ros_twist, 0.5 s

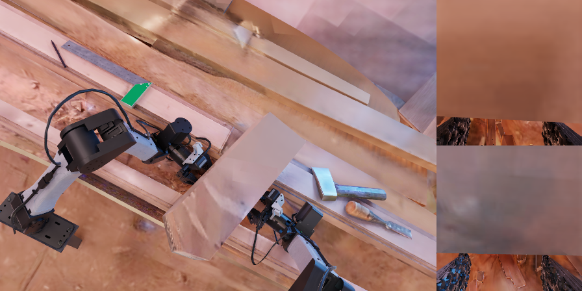R 324 -192 98, 28 94 -22, 96 -29 -3, 55. L 318 -66 74, -23 -97 -12, -97 23 1, 57. Camera -1 -4 932, 46 -4 -89, 41 -88 25

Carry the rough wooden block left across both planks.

right_twist: {linear: {x: 0.002, y: 0.008, z: 0.025}, angular: {x: 0.04, y: -0.01, z: 0.05}}
right_gripper: {position: 0.056}
left_twist: {linear: {x: -0.011, y: -0.002, z: 0.018}, angular: {x: -0.01, y: -0.01, z: -0.03}}
left_gripper: {position: 0.057}
